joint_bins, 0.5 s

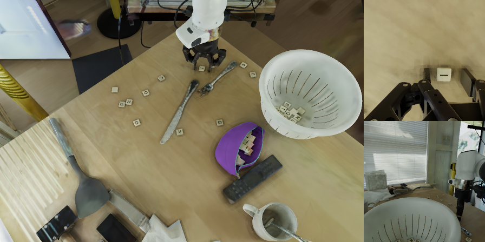R joints 1 20 -2 -150 1 169 9, 420 -12 11, 0 0 -100, 19 98 0, 46. Camera 975 -79 721, -44 0 -90, 0 100 0

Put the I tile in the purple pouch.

129 124 127 127 128 126 130 18
